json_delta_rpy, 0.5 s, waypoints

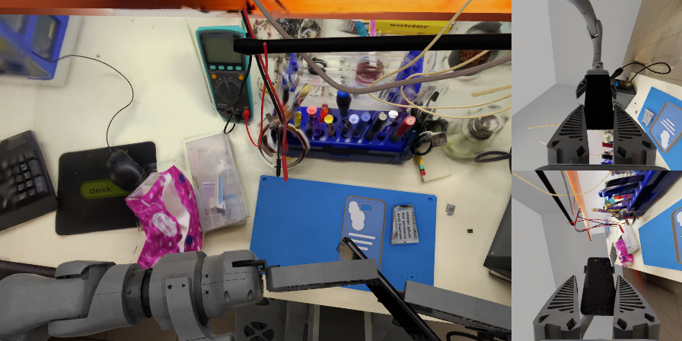R 400 -17 244, 13 99 -1, -14 1 -99, 94. L 417 31 235, 22 -98 -3, -16 -1 -99, 69. Camera 434 102 660, 22 14 -97, 12 -99 -12

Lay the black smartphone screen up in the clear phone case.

{"right": {"position": {"x": -7.3, "y": -50.8, "z": -17.9}, "rotation": {"roll": -8.9, "pitch": -8.3, "yaw": -4.1}, "grip": 0.79}, "left": {"position": {"x": -5.6, "y": 63.0, "z": -13.2}, "rotation": {"roll": 6.0, "pitch": 10.9, "yaw": 3.6}, "grip": 0.24}}
